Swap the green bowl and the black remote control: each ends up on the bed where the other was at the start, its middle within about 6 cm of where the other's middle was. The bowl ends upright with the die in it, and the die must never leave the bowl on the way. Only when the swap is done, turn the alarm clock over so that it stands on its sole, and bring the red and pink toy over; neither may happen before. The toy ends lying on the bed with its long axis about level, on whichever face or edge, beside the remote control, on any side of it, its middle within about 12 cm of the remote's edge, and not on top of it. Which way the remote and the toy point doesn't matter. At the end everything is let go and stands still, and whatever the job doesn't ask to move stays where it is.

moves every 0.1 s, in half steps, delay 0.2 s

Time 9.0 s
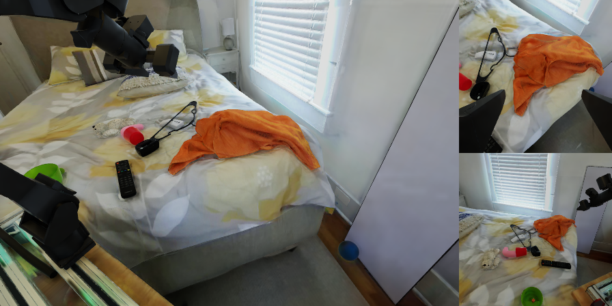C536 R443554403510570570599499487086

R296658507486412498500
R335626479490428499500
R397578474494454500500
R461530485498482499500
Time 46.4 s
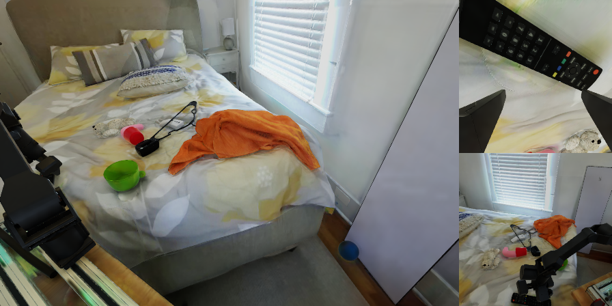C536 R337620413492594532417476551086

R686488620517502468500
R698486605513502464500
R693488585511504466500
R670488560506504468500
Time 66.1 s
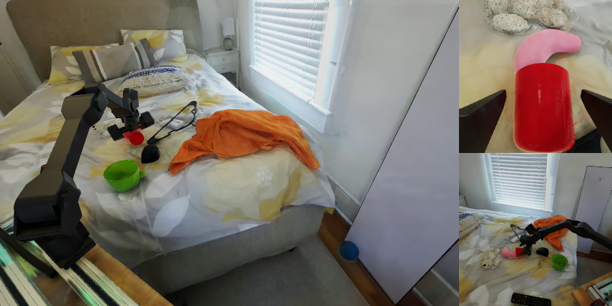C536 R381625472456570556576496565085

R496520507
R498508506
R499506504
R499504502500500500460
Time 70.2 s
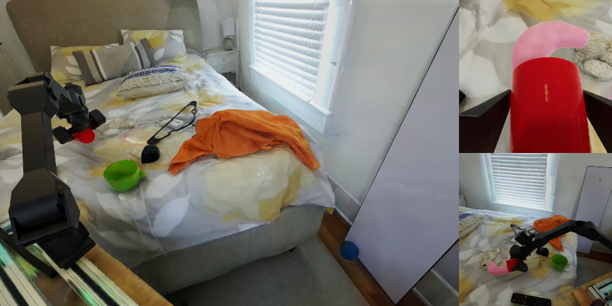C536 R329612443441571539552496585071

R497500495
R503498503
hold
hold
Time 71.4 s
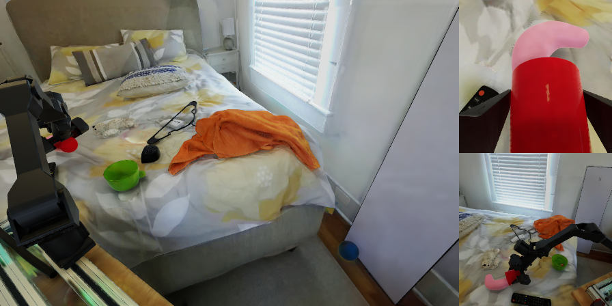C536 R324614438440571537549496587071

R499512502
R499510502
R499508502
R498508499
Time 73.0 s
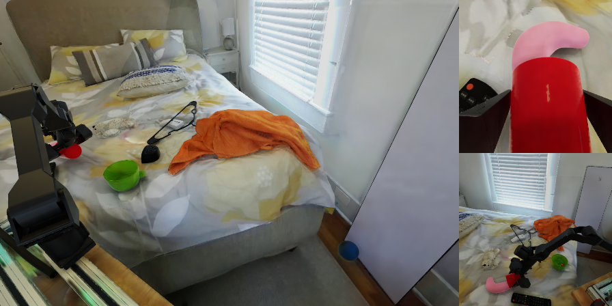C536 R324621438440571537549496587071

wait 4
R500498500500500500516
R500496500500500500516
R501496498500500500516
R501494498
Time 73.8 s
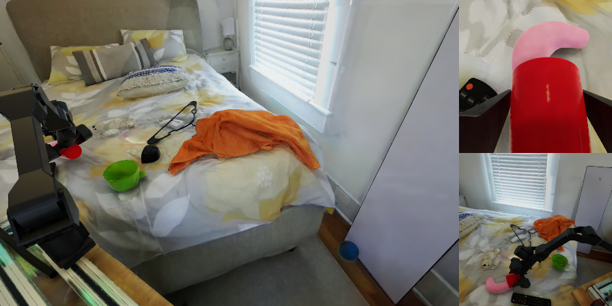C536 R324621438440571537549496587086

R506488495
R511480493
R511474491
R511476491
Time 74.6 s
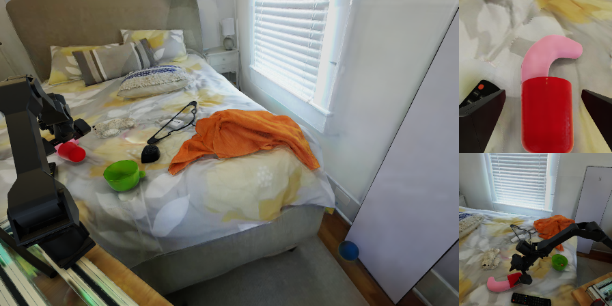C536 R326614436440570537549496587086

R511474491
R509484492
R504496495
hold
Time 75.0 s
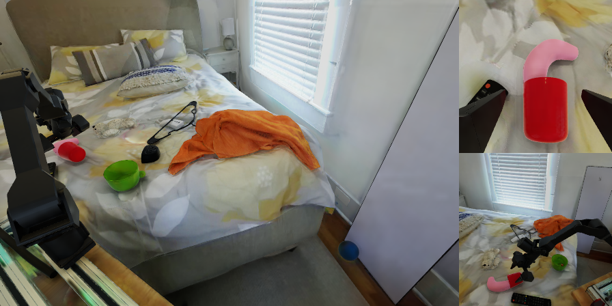C536 R328608435439570537549496587086

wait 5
R505484497
R513446485
R521404473
R527384460
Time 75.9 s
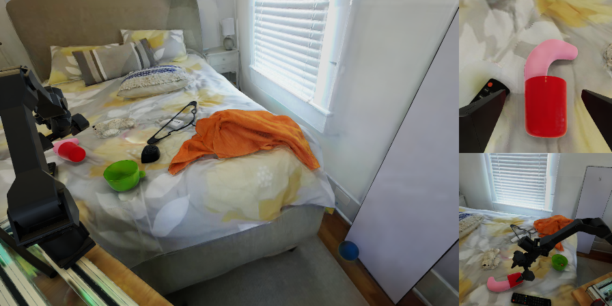C536 R330602433440571537549496587086

R528394457
R523432467
R509470486
R501494496
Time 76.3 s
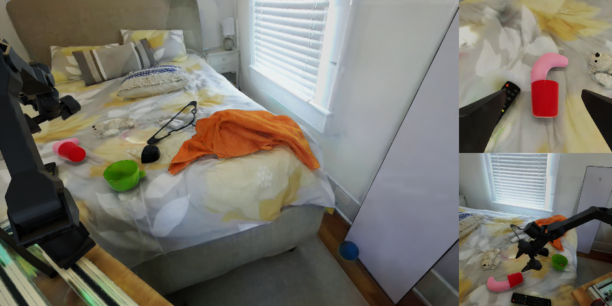C536 R334584427440570537549496587086

hold
hold
hold
hold
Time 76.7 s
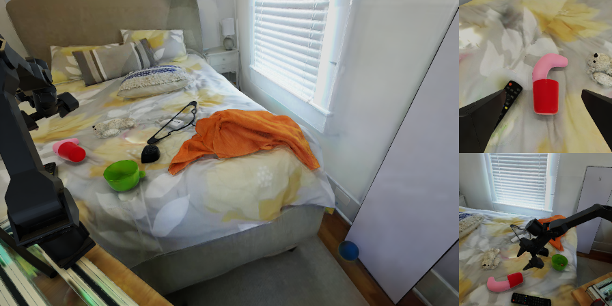C536 R334584427440571537549496587086

hold
hold
hold
hold
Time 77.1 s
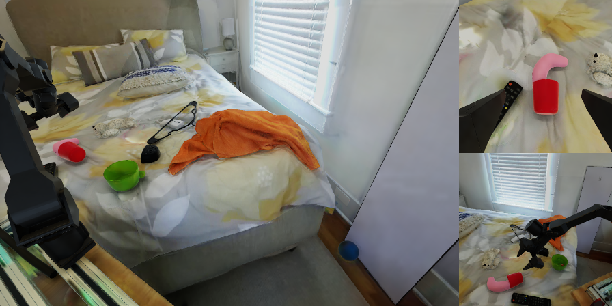C536 R334584427440571537549496587086

hold
hold
hold
hold
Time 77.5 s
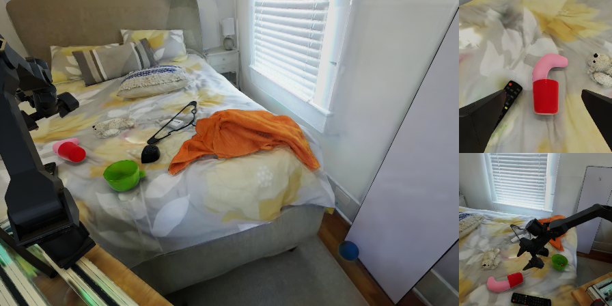C536 R334584427440571537549496587086

hold
hold
hold
hold
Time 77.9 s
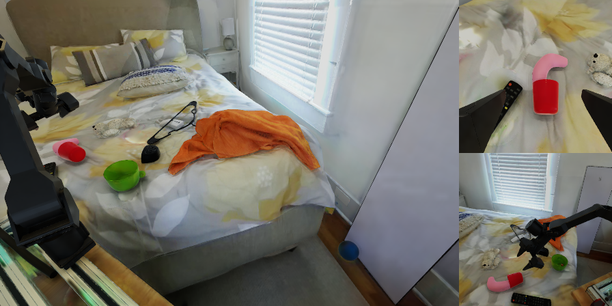C536 R334584427440571537549496587086

done
